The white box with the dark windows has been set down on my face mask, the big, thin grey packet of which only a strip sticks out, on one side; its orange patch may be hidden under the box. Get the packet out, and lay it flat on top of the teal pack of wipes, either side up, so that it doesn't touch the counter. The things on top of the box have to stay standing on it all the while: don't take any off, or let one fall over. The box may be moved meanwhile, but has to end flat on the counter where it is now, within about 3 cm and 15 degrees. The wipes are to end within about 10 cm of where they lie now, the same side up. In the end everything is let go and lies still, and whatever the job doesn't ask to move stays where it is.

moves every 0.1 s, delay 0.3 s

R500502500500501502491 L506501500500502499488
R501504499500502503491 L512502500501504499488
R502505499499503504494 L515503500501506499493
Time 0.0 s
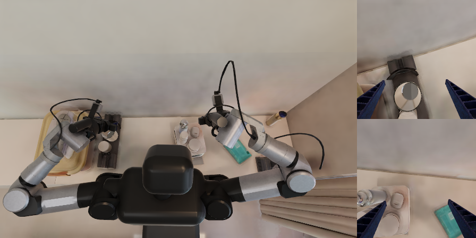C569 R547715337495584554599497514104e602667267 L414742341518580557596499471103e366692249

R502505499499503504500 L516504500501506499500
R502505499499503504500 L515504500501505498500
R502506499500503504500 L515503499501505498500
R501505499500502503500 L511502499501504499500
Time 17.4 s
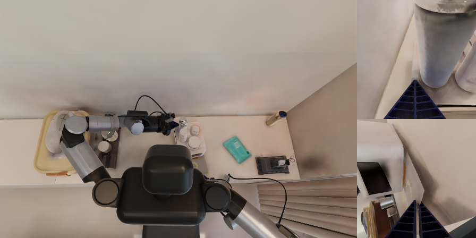C569 R537788276451543576523590464006e597698204 L509767342584551517519501402000e399691310

R504496485502500502495 L496507497
R504496486 L496507497
R504496486 L496507497
R504496486501500501496 L496507497
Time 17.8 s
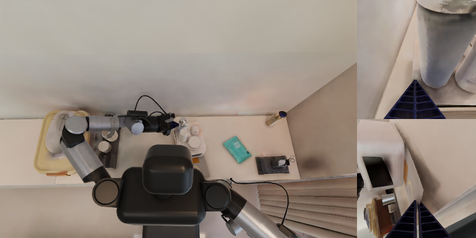C569 R539787271450540577522592467005e597696204 L509767342584551517519501402000e399691310

R504496487 L496507497
R504496489501500501496 L496507498
R503496489 L496507498
R503496489 L496507498
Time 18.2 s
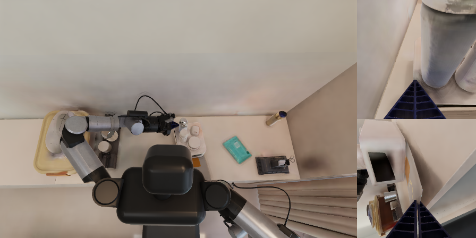C569 R540785265449538577520593468005e596695203 L509767342584552517519501402000e399691310

R503495489501500500497 L496507498
R503495490 L496506498
R503495490502500501497 L496506498
R504494492 L496502499
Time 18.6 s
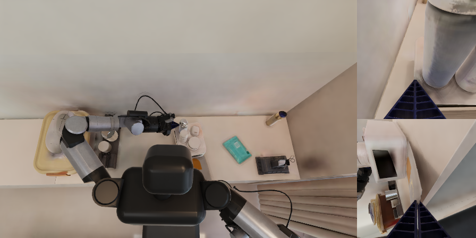C569 R542784261449537578520593469004e596694203 L509767342584552517519501402000e399691310

R503494494502501502497 L496498499
R503494495503501502497 L497495500
R502495497 L499494500
R504493498503502502498 L497490501
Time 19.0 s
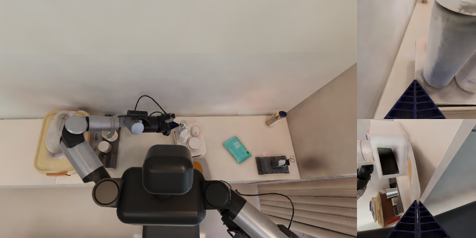C569 R543783257449536578519593470004e595693202 L508767341584552516519501402000e399690310

R506490497504504503498 L493488500
R506490497504503503498 L494487501
R507489497505503503498 L494486500
R509488498505504503498 L493486500e488501491
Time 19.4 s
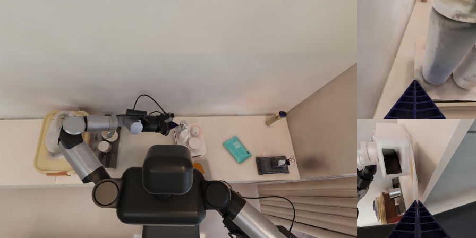C569 R545781255450532580517595472003e594693201 L507765341583553516519500402000e398688308

R509490498505504502498 L493486501e488502491
R505493500503502501498 L497492500
R501496501 L500496500
R500496502 L500498501
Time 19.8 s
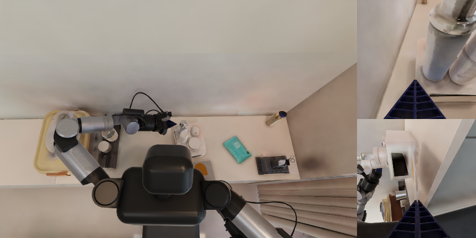C569 R548778253453526584513597477003e593694199 L503760341583553516519500402000e394687305

R500496502 L500498501
R500496502 L500498501
R499497502
R499498501
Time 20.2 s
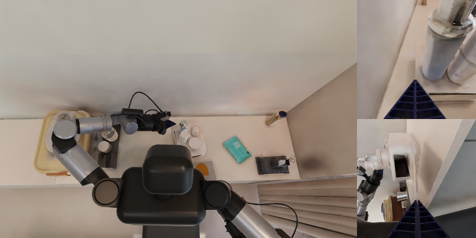C569 R549778253454525585512597478003e592694199 L503759341583553516519500402000e393688305

hold
hold
hold
R506500501500502500498
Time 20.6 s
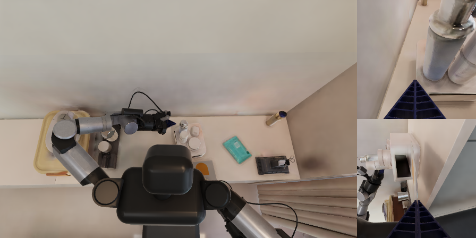C569 R549777253454524585512597479003e592694199 L503759341583553516519500402000e393687304

R512500502500504500498
R516501501500505500498
R515500501500505500498
R515501502500505500498
R511501501500504500498
R512501501500504500498
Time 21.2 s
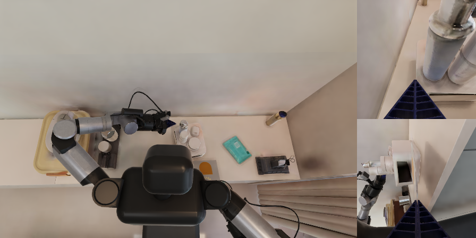C569 R553776254458524588510597479003e592694199 L503759341583553516519500402000e393687304

R514500502500504500498
R515501502500505500498
R515501501500505500498e492500492
R515500501500505500498e491500492
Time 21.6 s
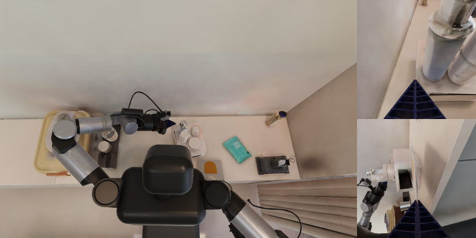C569 R558776255464523590509597478003e591694198 L503759341583553516519500402000e393687304

R512500501500504500498
R512501502500504500498
R513501503500504500498
R515500504500504500498
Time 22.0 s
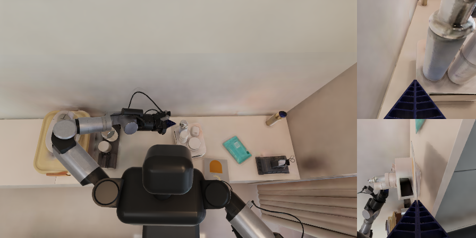C569 R564776255469523592507597478003e589694196 L503759341583553516519500402000e393687304

R515500504500505500498e493501494
R514501503500505500498e491501493
R514502504500505499498
R514501506500504499498
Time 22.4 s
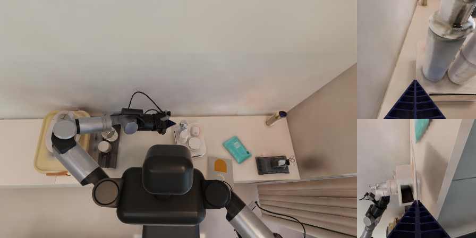C569 R570776257475523594505597478003e588694196 L503759341583553516519500402000e393687304

R513501507500504500498
R513501507499504500498
R509501506500503500498
R508500507500503500498e493501495
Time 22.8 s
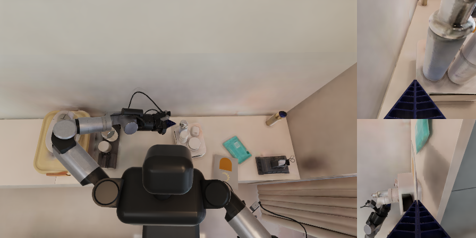C569 R575776259481522596505597478003e587695194 L503759341583553516519500402000e393687304

R509501510500504501498e493501494
R510500511500504500498
R510500511500504500498
R507500508
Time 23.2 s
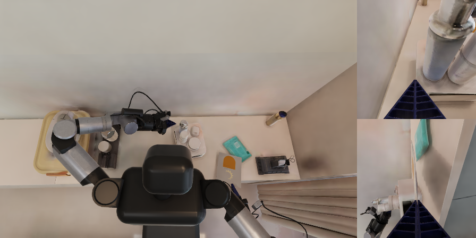C569 R579776262486523596503597478003e586695194 L503759341583553516519500402000e393687304

R506501508500502500498
R507501511499503500498
R507500514500503500498
R506500514500503500498
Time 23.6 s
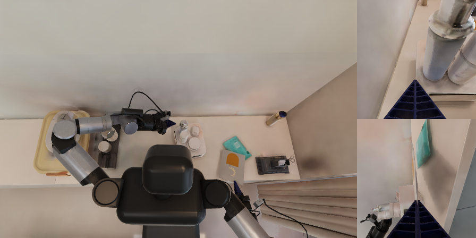C569 R583776265490523597502597478003e585695193 L503759341583553516519500402000e393687304

R505501511
R504500511500501500498
R504501513500502500498
R504501515e498504498
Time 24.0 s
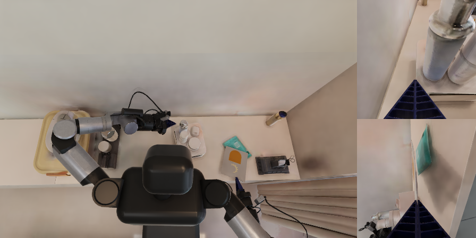C569 R586776270494523597501597477003e586695194 L503759341583553516519500402000e393687304

R504500515500502500498
R504500514
R504500513500502500498
R504500513500502500498
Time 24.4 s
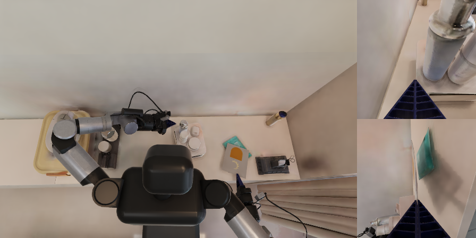C569 R588776275496524597501597476003e586695194 L503759341583553516519500402000e393687304

R503500513501502500498
R503500512
R503500510500502500498
R503500509
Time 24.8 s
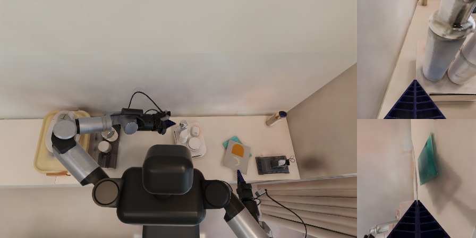C569 R590776280499524597500597476003e586696194 L503759341583553516519500402000e393687304

R502500507
R502501507
R502501507500501501498
R502500507
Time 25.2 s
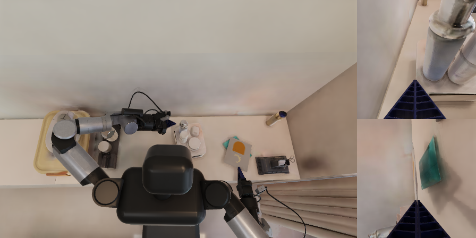C569 R591776283501524597500597476003e586697194 L503759341583553516519500402000e393687304

R501500506
R501500506
R501500506500501500498
R501500505
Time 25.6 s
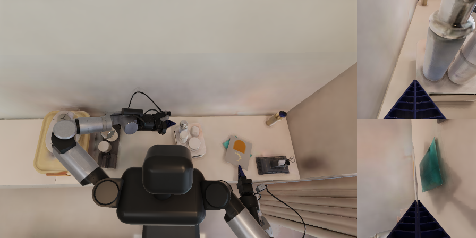C569 R592777286502524597499597476003e587698194 L503759341583553516519500402000e393687304

R501500505
R502501504
R501500504
R501501504500501500498
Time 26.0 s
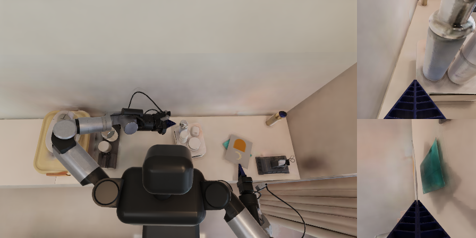C569 R592777288502524597499597476003e587698194 L503759341583553516519500402000e393687304

R501501505
R501500505
R502500505
R502500505500501500498
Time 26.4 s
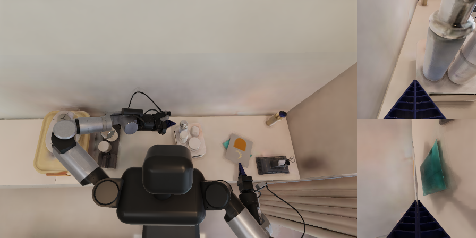C569 R593777289503524597499597476003e587699194 L503759341583553516519500402000e393687304

R501500504
R500500503
hold
hold
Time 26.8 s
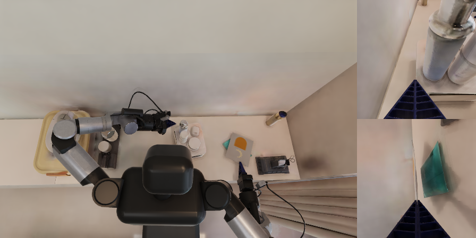C569 R594777291504524597499597476003e587699194 L503759341583553516519500402000e393687304

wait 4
R500503500
R500506500499500500498
R500508499
R500508499
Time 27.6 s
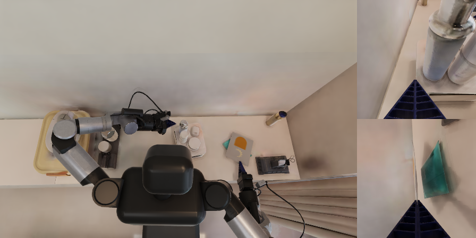C569 R594777291504524597498597476003e587700194 L503759341583553516519500402000e393687304

R501507498498500500498
R501507498
R500506499498500500498
R500506499
